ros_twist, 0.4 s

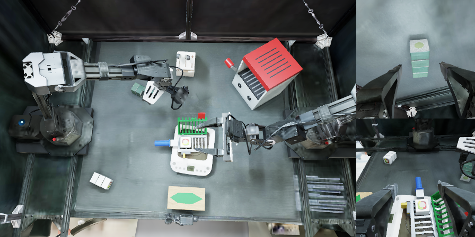R -62 -29 182, 1 97 -23, 100 -1 -1, 62. L 151 143 76, 12 26 -96, -90 43 1, 60. Camera -250 27 990, 30 1 -95, 2 -100 0

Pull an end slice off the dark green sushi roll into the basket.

right_twist: {linear: {x: 0.000, y: 0.000, z: 0.000}, angular: {x: 0.00, y: 0.00, z: 0.00}}
right_gripper: {position: 0.062}
left_twist: {linear: {x: 0.026, y: 0.073, z: -0.059}, angular: {x: -0.48, y: 0.25, z: -0.03}}
left_gripper: {position: 0.061}
